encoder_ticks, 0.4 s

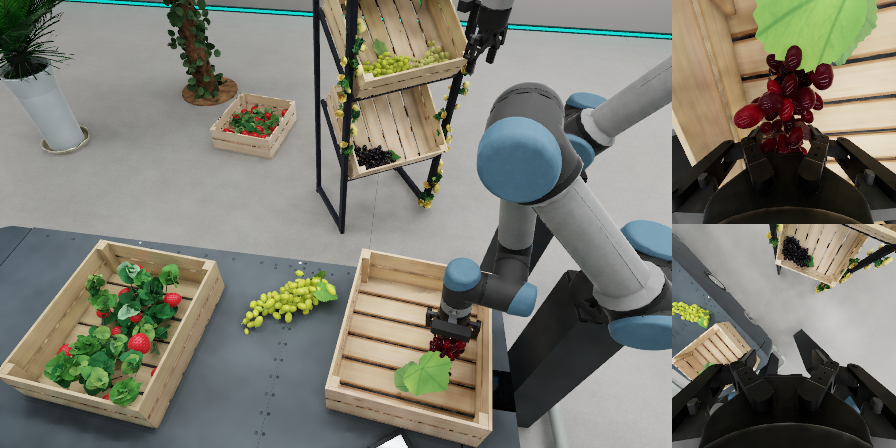R joints -204 -117 116 -88 -90 17, 325 -242 584, 0 1 -100, -64 -76 -1, 85. L joints -195 -41 145 -188 -92 -93, 320 299 90, -11 0 -99, 97 -20 -11, 66. Camera 549 861 1123, 10 -66 -74, -99 -15 0
-268,712,3367,1044,1028,2239,85,-168,1577,3702,-89,1006,994,66

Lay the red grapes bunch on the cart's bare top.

-268,712,3367,1044,1028,2239,85,-116,1401,3542,110,1023,980,27
